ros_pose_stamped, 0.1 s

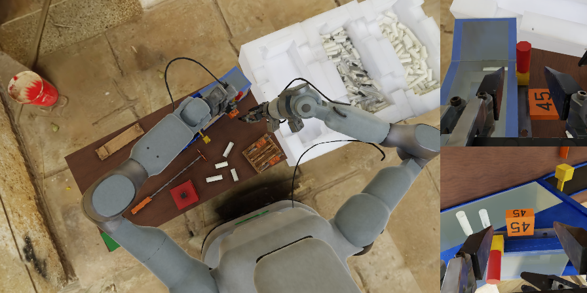R 446 -126 378, 27 51 -82, -28 85 44, 63. L 521 -107 402, 18 -56 -81, -95 -31 0, 40. Camera 275 58 1493, 8 -4 -100, -38 -92 0
right_pose: {position: {x: 0.4457, y: -0.1257, z: 0.3783}, orientation: {x: -0.105, y: 0.948, z: 0.249, w: 0.168}}
right_gripper: {position: 0.0629}
left_pose: {position: {x: 0.5213, y: -0.1075, z: 0.4019}, orientation: {x: 0.768, y: -0.560, z: 0.252, w: 0.181}}
left_gripper: {position: 0.0400}

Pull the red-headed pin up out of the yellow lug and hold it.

right_pose: {position: {x: 0.4458, y: -0.1254, z: 0.3780}, orientation: {x: -0.106, y: 0.948, z: 0.249, w: 0.168}}
right_gripper: {position: 0.0624}
left_pose: {position: {x: 0.5244, y: -0.1201, z: 0.3816}, orientation: {x: 0.769, y: -0.560, z: 0.251, w: 0.181}}
left_gripper: {position: 0.0398}
